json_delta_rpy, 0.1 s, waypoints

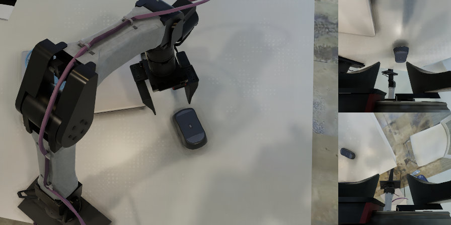R 268 -276 319, 48 -1 -87, -2 -100 0, 87. L 331 175 91, -8 -14 -99, 82 -57 2, 83. Camera 74 -11 811, 30 22 -93, 59 -80 0

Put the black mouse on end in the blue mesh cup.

{"right": {"position": {"x": 0.0, "y": 0.0, "z": 0.1}}, "left": {"position": {"x": 11.4, "y": -14.4, "z": -3.1}, "rotation": {"roll": -1.3, "pitch": -0.1, "yaw": 2.1}, "grip": 0.97}}
